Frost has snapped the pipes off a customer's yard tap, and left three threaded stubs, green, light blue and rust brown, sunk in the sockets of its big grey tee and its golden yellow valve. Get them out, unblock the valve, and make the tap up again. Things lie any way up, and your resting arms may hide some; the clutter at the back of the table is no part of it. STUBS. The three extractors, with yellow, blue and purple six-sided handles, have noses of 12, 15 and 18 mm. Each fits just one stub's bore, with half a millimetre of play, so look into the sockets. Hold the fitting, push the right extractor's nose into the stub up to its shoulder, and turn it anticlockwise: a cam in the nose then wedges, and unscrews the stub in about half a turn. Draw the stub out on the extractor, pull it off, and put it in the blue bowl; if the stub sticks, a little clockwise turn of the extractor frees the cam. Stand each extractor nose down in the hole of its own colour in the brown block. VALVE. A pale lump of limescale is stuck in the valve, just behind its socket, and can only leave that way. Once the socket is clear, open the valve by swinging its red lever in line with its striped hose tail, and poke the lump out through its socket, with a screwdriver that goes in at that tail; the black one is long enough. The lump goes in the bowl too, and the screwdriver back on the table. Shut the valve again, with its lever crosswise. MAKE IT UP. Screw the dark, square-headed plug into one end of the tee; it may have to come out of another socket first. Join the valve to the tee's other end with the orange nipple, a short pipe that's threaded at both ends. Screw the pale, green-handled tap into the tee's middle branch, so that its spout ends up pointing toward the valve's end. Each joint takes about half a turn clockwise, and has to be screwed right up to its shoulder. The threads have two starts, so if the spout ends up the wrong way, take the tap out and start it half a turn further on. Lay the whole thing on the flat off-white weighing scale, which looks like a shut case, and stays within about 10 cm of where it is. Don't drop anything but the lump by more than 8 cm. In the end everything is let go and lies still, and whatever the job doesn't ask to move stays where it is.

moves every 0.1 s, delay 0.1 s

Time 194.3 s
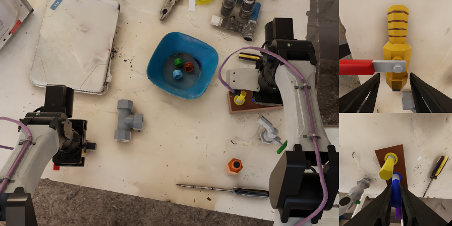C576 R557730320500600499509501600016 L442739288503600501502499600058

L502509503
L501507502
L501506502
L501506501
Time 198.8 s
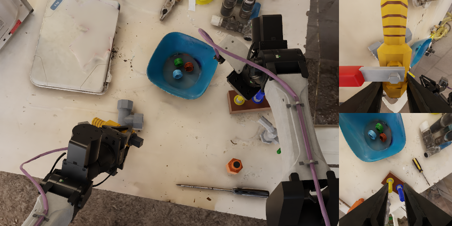C576 R541715326487596526572491569030 L476726293548568555517431570040

R470496512508525520500 L520450519525506487490
R469495510508524521500 L516454518522505490490
R469494509507524522500 L513458517519504491490
R470493508507523522500 L512461515518504492490
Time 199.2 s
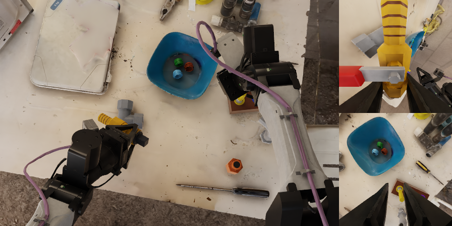C576 R533715327479591536589502546030 L479722294553560560515424563040

R470492507507523523500 L512462514517504492490
R470492506506522524500 L511463514517504492490
R470491504505521525500 L510465514516503493490
R470489504505520525500 L508472512513502494490
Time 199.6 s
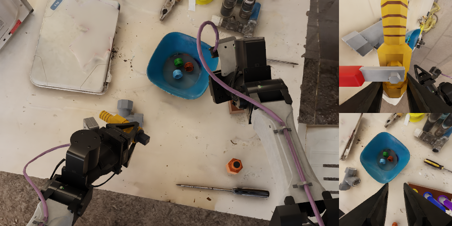C576 R526714325471585544595518526030 L480718295557554562513420558040

R471489502504520526500 L505479510510501496490
R471488500504519527500 L504484508508501497490
R472487499503518527500 L502488507506500498490
R472486498502517528500 L501492505504500499490
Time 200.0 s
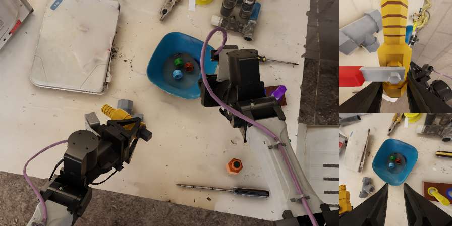C576 R520714323464579550593536510030 L482715297559549564512416553040

R472485496502516528500 L500496503
R473485494501515529500 L499498502
R473485491500514529500
R474484491500514529500
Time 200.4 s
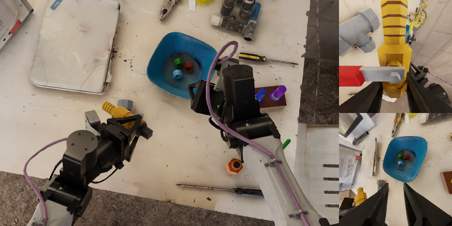C576 R513712318454569556580560492030 L482713298560546565511415551040

R475483489499513529500
R476483488498512530500
R477482486498510530500
R478482484497509530500
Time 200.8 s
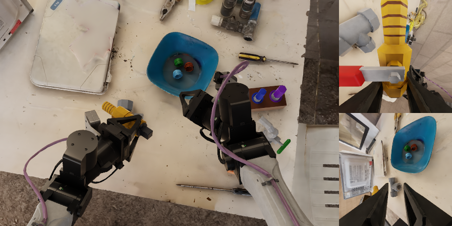C576 R508711312447561559563575480030 L482713298560546565511415551040

R478482481496508530500
R479481480495508530500
R480483479495507530500
R481486478494506530500
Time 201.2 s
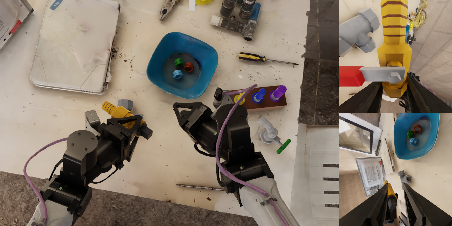C576 R504709305438551560539586468030 L482713298560546565511415551040

R483490476493504530500
R484491474493503530500
R487488483497502523500
R488485485498501521500
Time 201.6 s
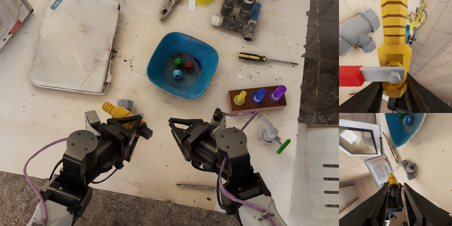C576 R500711296430541559515588456030 L482714297560547565511415551040

R489483487500500519500
R491487483499500518500
R491490485499499515500
R490489489500499513500
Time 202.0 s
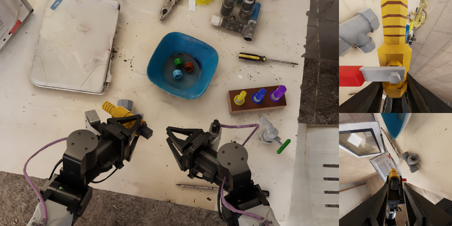C576 R498711291426533558500587450030 L482713298560547565511415551040

R489489492501499512500
R489491492501499510500
R490495493500499509500
R491498497501499506500
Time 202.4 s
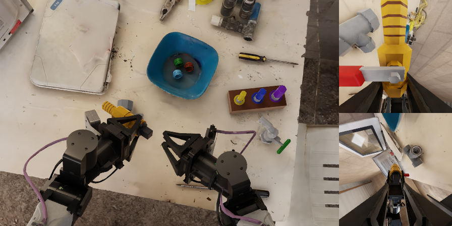C576 R496708289423527558491585448030 L482713298560547565511415551040

R491501500501499504500
R492503501501499503500
R494501501502500502500
R495498502503500502500
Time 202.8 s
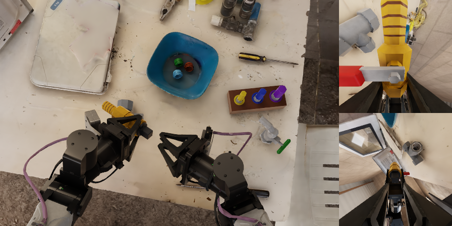C576 R494709288422526557489584446030 L482713298560547565511415551040

R496497502504500502500
R496497502504500502500
R497498502503500502500
R497498502503500501500
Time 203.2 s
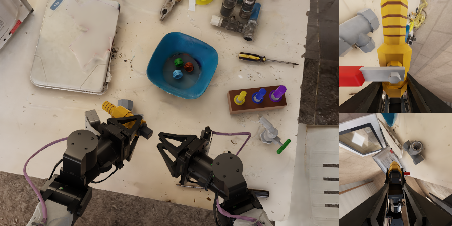C576 R493709288421525556489584447030 L482713298560547565511415551040

R498498501
R498498501
hold
hold
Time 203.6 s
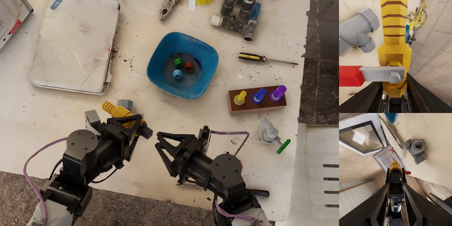C576 R493708288421523556488585449030 L482713298560547565511415551040

hold
hold
hold
hold
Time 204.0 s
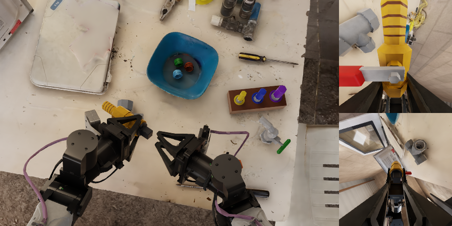C576 R493708289421523557488585449030 L482713298560547565511415551040

R496502501500499500508
R491503502500499500508
R486503505
R485499508
R487494511503500502500
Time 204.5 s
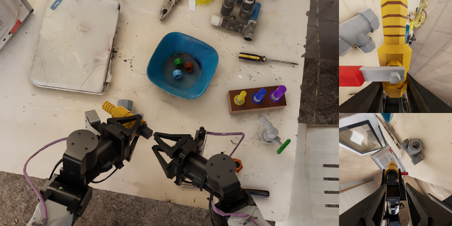C576 R490711288420525555490584447038 L482713298560547565511415551040

R490493512503500502500
R491494511
R491494510
R492494508
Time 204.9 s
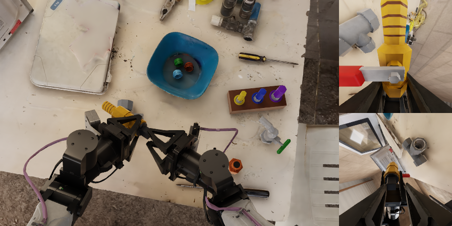C576 R487712290420524555490585448038 L482713298560547565511415551040

R493495507
R493496507
R494495507
R496494506
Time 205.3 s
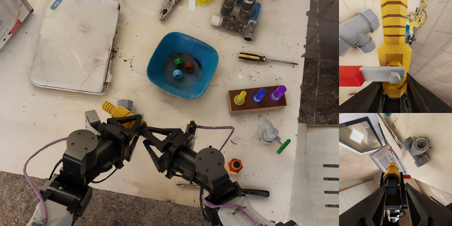C576 R485712291420524555490585449038 L482713298560547565511415551040

R498493505
R498494504
R498494504
R498494504
R498495504
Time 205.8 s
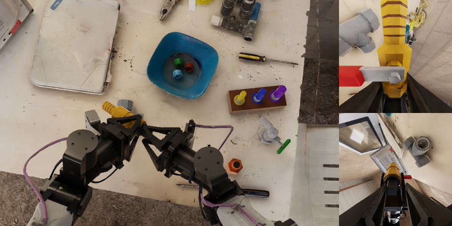C576 R485712292420523555490585449038 L482713298560547565511415551040

R499497502
hold
hold
hold
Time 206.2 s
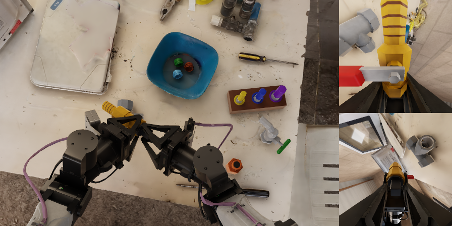C576 R484710293420522556489586450038 L482713298560547565511415551040

R500501500500500500463
R500501500500500500463
R500500500500500500484
R500501499499500500484
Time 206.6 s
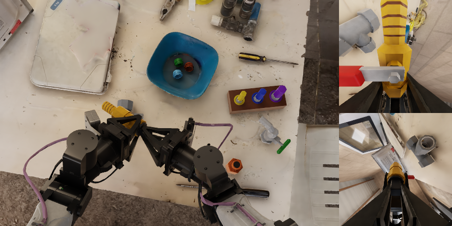C576 R484710293420522556488586450018 L482713298560547565511415551040

R500501499499500500484
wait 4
R501501499515496489490 L501500500498501502490
R501501499531492479490 L501501500495502504490
R501501499545488470490 L501501499493502505490
R501502498552486465490 L500502499491503506490
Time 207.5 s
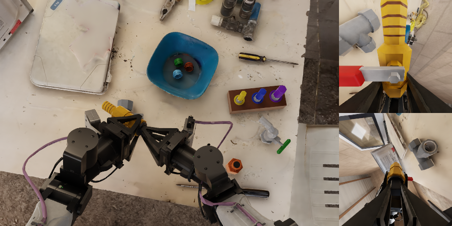C576 R484710293420521556498593462018 L482713298559549564513416553040

R502503498555486462490 L500504498490503507490
R502504497556485461490 L500505497489504507490
R502505497557485460490 L500506495489504507490
R502506496557484460490 L500507494489504507490
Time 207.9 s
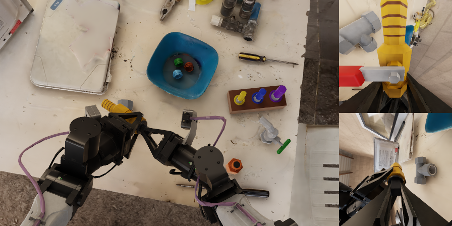C576 R485709294421520558537591519018 L482712299557558558519422560040

R503506496557484459490 L500507494489504507490
R503506495557484459490 L500508494488504508490
R503507495557484459490 L500508493489504507490
R503506494557484460490 L500508493491503506490
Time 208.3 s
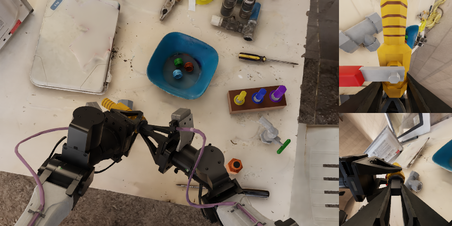C576 R485709294421520558558555560018 L482712299555565552525428564040

R503506494556483460490 L499508493493502504490
R503506494556483460490 L499509493494502503490
R502506493556483460490 L499509493495501502490
R502506493556483460490 L499509494496501502490
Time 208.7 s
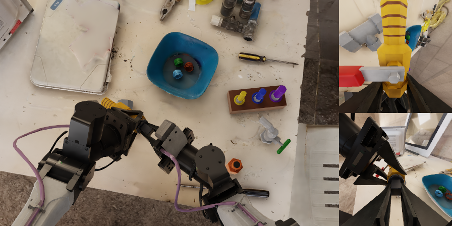C576 R485709294422520559558492581018 L482712299553568550527430566040

R502505493556483460490 L499508494496501502490
R503504494556483460490 L500507495497501501490
R502503493556483460490 L500505496
R502501493556483461490 L501503497
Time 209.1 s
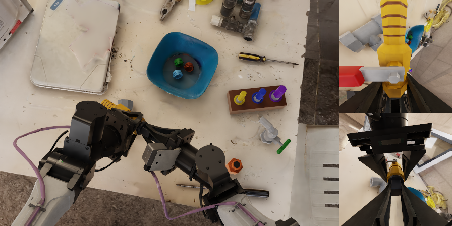C576 R486711293421522558532433568018 L481713298553570548529432568040

R502500493556483461490 L501502497
R503499494557483461490 L501501498
R503499494557483461490 L501500498
R503499494557483461490
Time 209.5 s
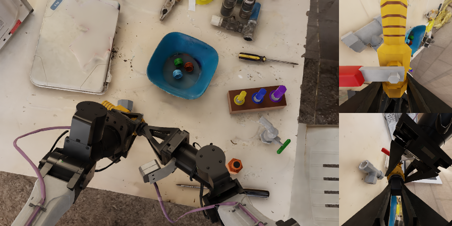C576 R486711293421522557491403525018 L481714298552571547529433568040

R504499493541487472490
R505499492525491482490
R506499492512495491490
R506499491506496495490
